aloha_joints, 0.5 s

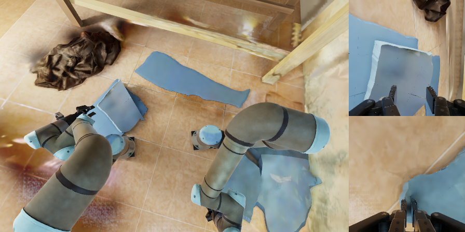R joints -113 -88 131 -129 -86 -45, -410 -263 61, 4 -10 -99, 37 -92 10, 9. L joints 141 -108 152 -139 -145 174, 232 423 164, 66 -48 -57, 48 -32 82, 50. Camera -113 -10 980, 30 -8 -95, -11 -99 5
[2.454, -1.883, 2.646, -2.419, -2.527, 3.033, 0.57, -1.978, -1.540, 2.284, -2.254, -1.508, -0.784, 0.11]

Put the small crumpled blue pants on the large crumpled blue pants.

[2.454, -1.883, 2.646, -2.419, -2.527, 3.033, 0.57, -1.967, -1.618, 2.253, -2.150, -1.507, -0.773, 0.00]
